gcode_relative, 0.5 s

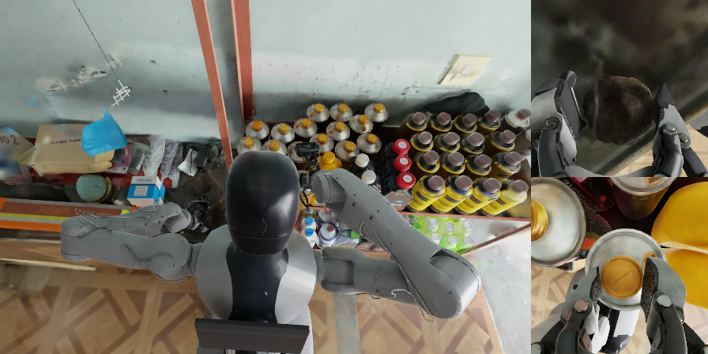R 300 -140 443, 54 23 -81, 25 -96 -10, 38. L 257 281 36, 25 -24 -94, -70 -71 0, 67. Camera -182 -29 1331, 47 2 -88, 5 -100 1

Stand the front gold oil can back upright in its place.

T1 G91 G1 X0.4 Y-0.3 Z-6.0 A0.0 B0.0 C0.0 S0.0
T2 G91 G1 X-1.8 Y-0.1 Z-13.5 A0.0 B0.0 C0.0 S27.0
